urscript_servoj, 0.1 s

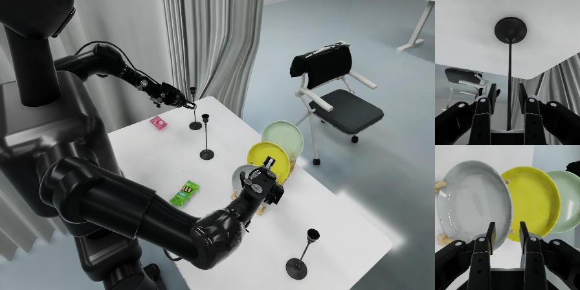R joints 54 -36 22 65 -1 12 -24, 504 -180 199, 55 52 -65, 69 15 71, 34. L joints -70 32 20 -62 45 6 26, 538 373 140, 66 25 -71, -38 93 -3, 34. Camera 41 -600 901, 41 61 -68, 83 -56 0
servoj([0.9430, -0.6252, 0.3821, 1.1343, -0.0124, 0.2079, -0.4125]) # right
rq_move(157) # right
servoj([-1.2253, 0.5672, 0.3535, -1.0881, 0.7773, 0.1073, 0.4609]) # left
rq_move(155) # left

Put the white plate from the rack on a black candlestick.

servoj([0.9348, -0.6061, 0.3921, 1.1195, 0.0054, 0.2137, -0.3993]) # right
rq_move(153) # right
servoj([-1.2264, 0.5669, 0.3606, -1.0873, 0.7714, 0.1073, 0.4594]) # left
rq_move(154) # left
